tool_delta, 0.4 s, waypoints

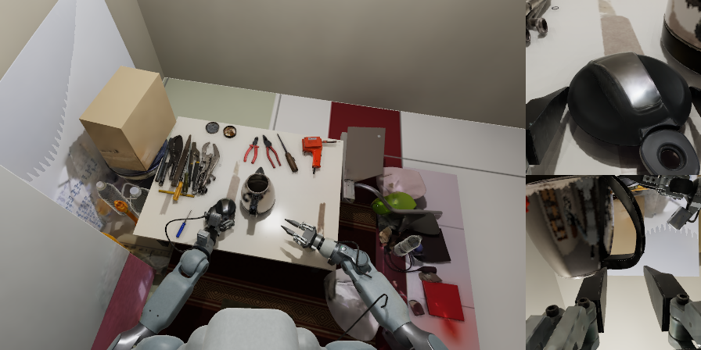R 101 1152 398, -85 3 52, -52 -11 -85, 31. L -150 1251 503, 29 37 88, 95 0 -32, 89. Camera 1269, 1 88 47, 100 -1 0

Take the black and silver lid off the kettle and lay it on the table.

R498496532476499492499 L495470471515500494493
